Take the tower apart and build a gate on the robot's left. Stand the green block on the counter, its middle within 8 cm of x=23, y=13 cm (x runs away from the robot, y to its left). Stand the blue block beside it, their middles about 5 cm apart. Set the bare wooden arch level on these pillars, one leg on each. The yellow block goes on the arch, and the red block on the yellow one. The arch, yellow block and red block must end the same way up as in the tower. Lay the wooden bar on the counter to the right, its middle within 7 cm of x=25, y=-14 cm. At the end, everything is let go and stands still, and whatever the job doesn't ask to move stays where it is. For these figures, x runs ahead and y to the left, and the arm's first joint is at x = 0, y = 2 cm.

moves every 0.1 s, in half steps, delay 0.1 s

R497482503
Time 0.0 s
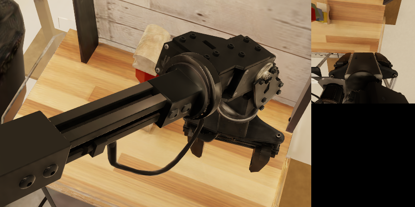C561 R521628304504600494404506529056

R493462510502500501500
R480446530504502501500
R470438549
R460450561504498501500
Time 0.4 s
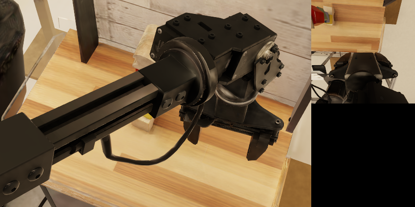C561 R518619308502600494405504531056

R458464560
R459470559
R457476560502498501500
R456484562
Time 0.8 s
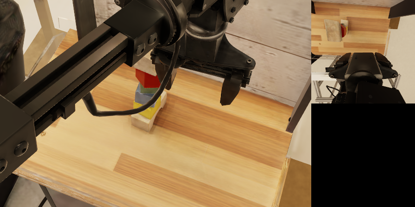C561 R511612318503600498405503531056

R457486558499498502500
R472494535
R476502530499498502500
R475504532
